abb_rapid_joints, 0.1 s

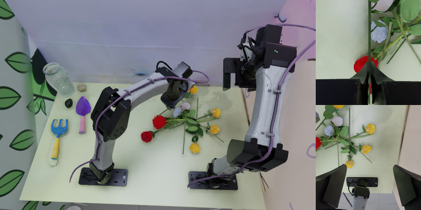R joints -12 85 109 -87 -6 -10, 271 -276 301, 46 0 -89, -1 -100 -1, 87. L joints -42 112 94 -54 1 2, 301 -48 94, 21 -21 -96, -70 -71 0, 2. Camera -157 0 870, 52 1 -86, 3 -100 0
T_ROB_R: MoveAbsJ [-11.8,84.9,109.5,-87.5,-5.6,-10.2], vmax, fine, tool0;
T_ROB_R: g_MoveTo 87.0;
T_ROB_L: MoveAbsJ [-42.3,112.5,93.9,-54.4,0.8,1.7], vmax, fine, tool0;
T_ROB_L: g_MoveTo 2.1;

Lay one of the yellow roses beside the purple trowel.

T_ROB_L: MoveAbsJ [-42.4,109.9,95.4,-56.4,0.8,2.2], vmax, fine, tool0;
T_ROB_L: g_MoveTo 0.0;
